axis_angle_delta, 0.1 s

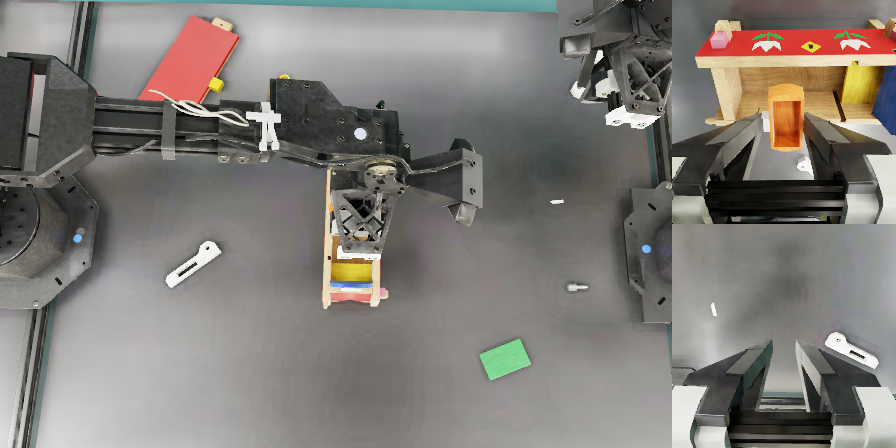R 175 -270 152, -1 21 -98, 100 1 -1, 17. L 23 11 120, 0 11 -99, -100 -1 0, 29. Camera -173 14 812, 25 2 -97, 3 -100 -1

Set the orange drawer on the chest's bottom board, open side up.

right position: 0.0 0.0 0.0; gripper: 1.8
left position: 0.0 -0.1 0.3; rotation: -1.00 -0.03 -0.08 0.7; gripper: 0.0
